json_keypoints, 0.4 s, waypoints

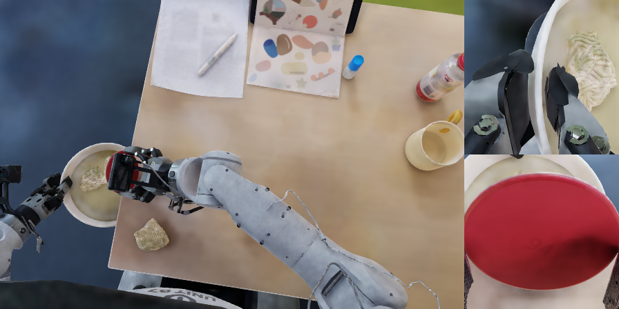R 295 203 51, 1 87 -50, 100 -1 0, 87. L 263 376 -61, 75 -31 -59, 8 -84 54, 7. Camera 213 -41 920, 17 2 -98, 14 -99 0
{"right": {"points": [294.0, 98.8, 110.9, 241.7, 203.4, 51.1, 348.7, 202.3, 51.4]}, "left": {"points": [172.6, 412.5, 8.9, 263.7, 364.3, -54.1, 261.6, 387.1, -68.7]}}

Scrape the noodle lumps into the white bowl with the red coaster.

{"right": {"points": [257.8, 67.9, 151.1, 210.9, 172.6, 91.2, 307.5, 171.6, 91.8]}, "left": {"points": [161.8, 412.4, 9.1, 252.3, 366.9, -56.1, 250.8, 383.7, -66.8]}}
